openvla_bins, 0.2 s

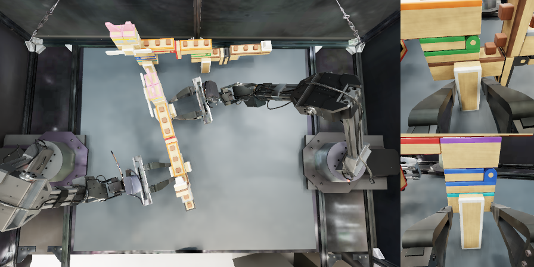R -84 -79 785, -96 27 -4, -27 -96 10, 48. L -94 122 775, 94 -25 22, 27 96 -10, 31. Camera 850, 2 -11 -99

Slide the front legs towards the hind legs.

128 128 129 128 128 129 231 128 128 128 128 128 128 0
